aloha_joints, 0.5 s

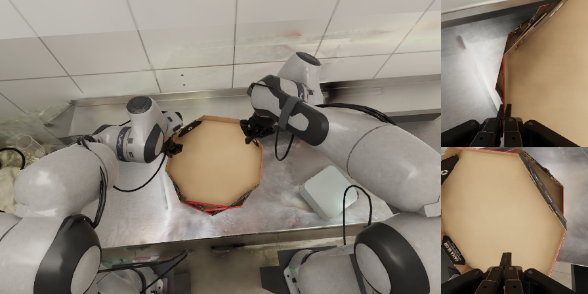R joints 12 -8 0 -133 27 117 -1, 430 -122 385, -16 37 -91, -6 -93 -37, 1. L joints -34 -2 18 -144 -5 143 -1, 448 170 272, 1 -6 -100, -22 -97 6, 3. Camera 28 1 1213, 42 -3 -91, -8 -100 -1
[-0.595, -0.026, 0.315, -2.507, -0.079, 2.499, -0.015, 0.04, 0.212, -0.146, 0.003, -2.328, 0.466, 2.045, -0.014, 0.01]

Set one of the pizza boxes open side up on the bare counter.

[-0.595, -0.048, 0.314, -2.515, -0.041, 2.468, -0.056, 0.00, 0.212, -0.145, 0.003, -2.328, 0.466, 2.045, -0.014, 0.00]
